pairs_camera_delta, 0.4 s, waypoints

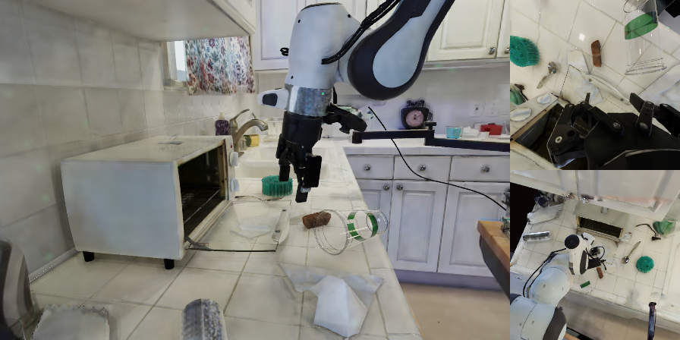R 76 45 629, -10 91 41, 30 42 -86, 88. Camera 301, -3 -97 -23

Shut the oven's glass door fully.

position x=-51 y=+39 z=-92 rotation rx=+24.1 ry=+5.9 rz=+4.3 grip=+1
